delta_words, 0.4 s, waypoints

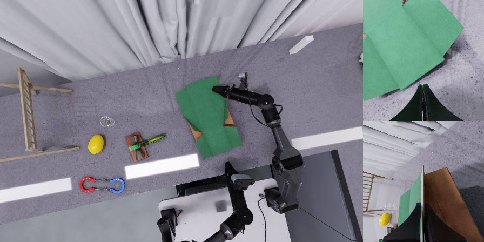R 158 767 210, -87 34 34, 42 89 17, 3. L 216 799 -140, -9 60 79, 96 27 -10, 0. Camera 867, 0 100 8, 100 0 0

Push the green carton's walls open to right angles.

R down 3 tipaway 0 close 3 L right 9 away 4 tipaway 1 cw 1 tipleft 3
